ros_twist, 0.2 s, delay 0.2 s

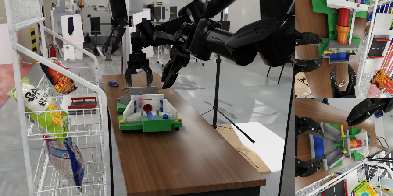R 453 -253 92, 9 72 -69, 98 -18 -5, 61. L 375 -142 132, 29 -45 -84, -10 -89 44, 30. Camera 698 1046 438, -20 -94 -29, -98 21 0

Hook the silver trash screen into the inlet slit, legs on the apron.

right_twist: {linear: {x: 0.003, y: -0.148, z: -0.014}, angular: {x: -0.30, y: 0.12, z: -0.25}}
right_gripper: {position: 0.064}
left_twist: {linear: {x: -0.028, y: 0.144, z: 0.021}, angular: {x: 0.21, y: -0.13, z: -0.35}}
left_gripper: {position: 0.064}
